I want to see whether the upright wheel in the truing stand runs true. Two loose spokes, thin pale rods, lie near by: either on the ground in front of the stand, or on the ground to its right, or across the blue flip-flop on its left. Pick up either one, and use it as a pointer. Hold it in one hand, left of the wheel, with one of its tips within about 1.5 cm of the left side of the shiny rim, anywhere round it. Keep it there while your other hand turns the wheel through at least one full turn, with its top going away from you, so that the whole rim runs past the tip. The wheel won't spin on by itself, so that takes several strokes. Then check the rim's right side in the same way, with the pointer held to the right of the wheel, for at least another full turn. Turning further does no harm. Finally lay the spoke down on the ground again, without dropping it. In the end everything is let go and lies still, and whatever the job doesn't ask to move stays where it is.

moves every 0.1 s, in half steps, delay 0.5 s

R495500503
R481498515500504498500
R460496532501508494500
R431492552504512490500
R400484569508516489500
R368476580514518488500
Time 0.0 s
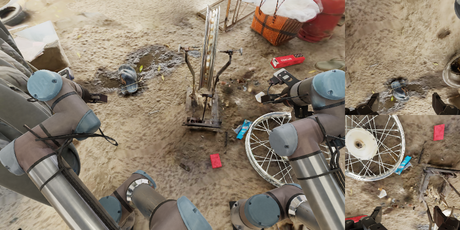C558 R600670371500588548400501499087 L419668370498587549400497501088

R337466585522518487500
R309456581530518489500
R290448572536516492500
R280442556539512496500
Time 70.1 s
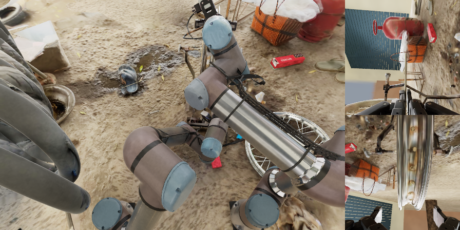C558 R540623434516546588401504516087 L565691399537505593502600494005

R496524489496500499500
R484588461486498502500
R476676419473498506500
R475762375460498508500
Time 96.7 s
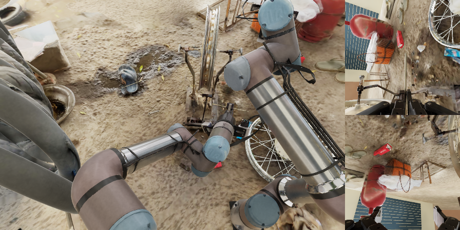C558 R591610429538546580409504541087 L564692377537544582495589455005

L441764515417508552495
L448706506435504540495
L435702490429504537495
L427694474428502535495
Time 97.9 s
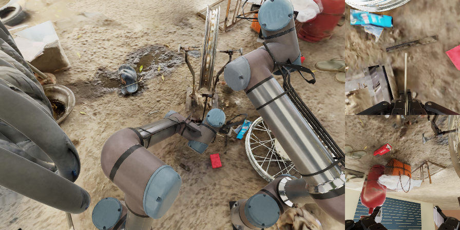C558 R591610429538546580409504541087 L548759378506597521462522410005

L494508497
L498504500
hold
hold
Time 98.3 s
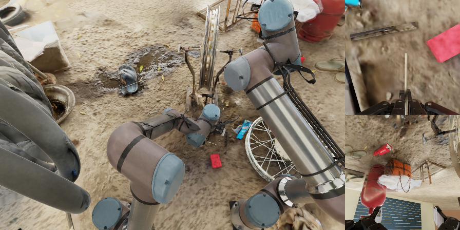C558 R591610429538546580409504541087 L541769373501600502463502407005

L500504502
L500506500
L498506500
L500506500
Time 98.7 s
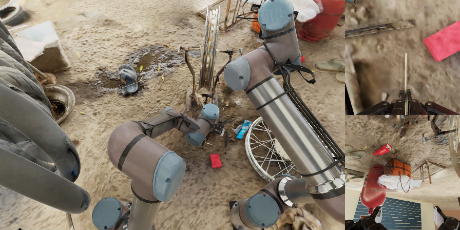C558 R591610429538546580409504541087 L541770372500600500463500407005

L500506500
L498508500
L498508500
L498508500
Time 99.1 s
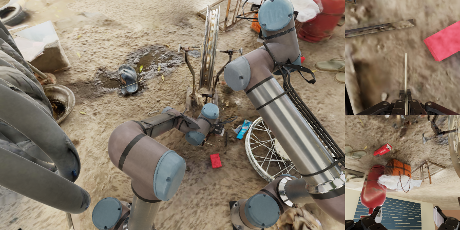C558 R591610429538546580409504541087 L541770373500600500463500407005

L498508498
L500508498
L500508498
L500508498
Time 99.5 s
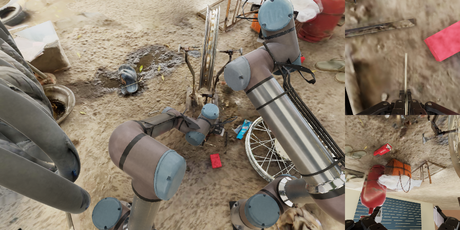C558 R591610429538546580409504541087 L541771373500600500463500407005

L500508498
L500508498
L498508498
L498508498
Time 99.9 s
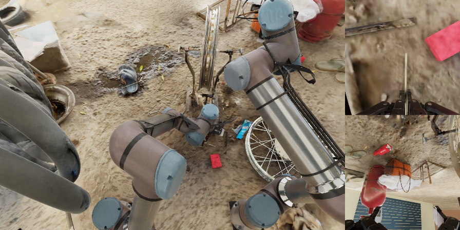C558 R591610429538546580409504541087 L541772373500600500463500407005

L498508498
L500506498
L500506498
L500508498
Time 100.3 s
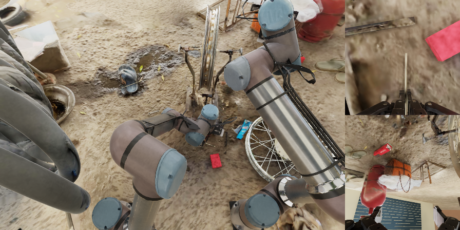C558 R591610429538546580409504541087 L541773373500600500463500407005

L500508498
L500508498
L500508498
L498508498
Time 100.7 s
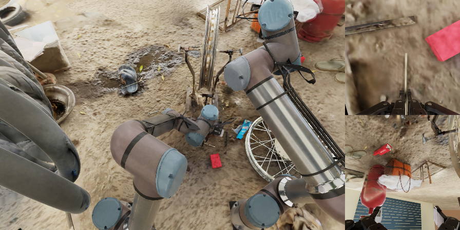C558 R591610429538546580409504541087 L541773373500600500463500407005

L498508498
L498508498
L500500500
hold
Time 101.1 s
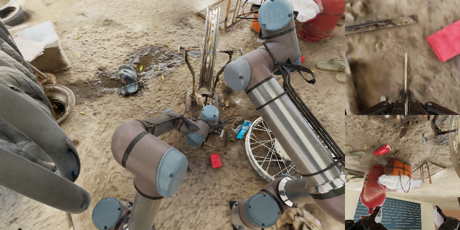C558 R591610429538546580409504541087 L541774373500600500463500407005

L500498500
L498496498
L498494498
L498494498
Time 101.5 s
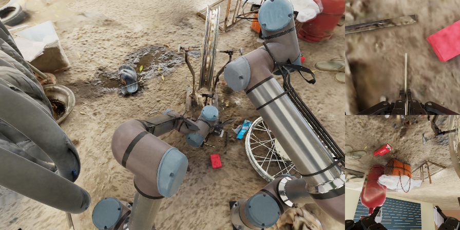C558 R591610429538546580409504541087 L541775373500600500463500407005

L498494498500500500525
L500492500500500500525
L500448500500500500525
L500404500500500500525
L500362500502500500518
L500334500
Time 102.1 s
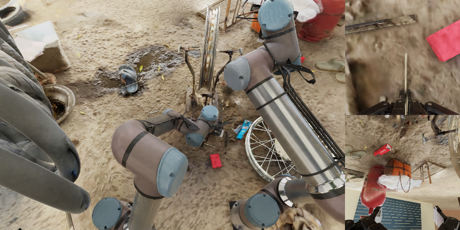C558 R591610429538546580409504541087 L541774373500600500463500407005

L500366500
L498404500
L500444498
L500470498
